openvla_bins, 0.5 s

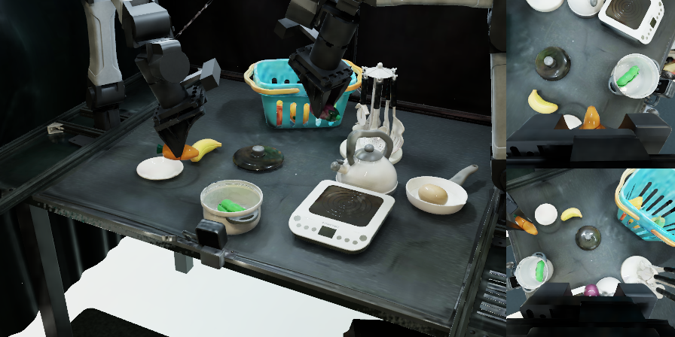R 134 -112 1175, -27 65 71, 73 -34 59, 24. L -150 -41 1210, 42 79 44, 0 48 -88, 30. Camera 656, -1 -87 -49

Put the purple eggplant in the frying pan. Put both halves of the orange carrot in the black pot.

176 137 114 126 127 124 0 143 131 107 130 158 146 0
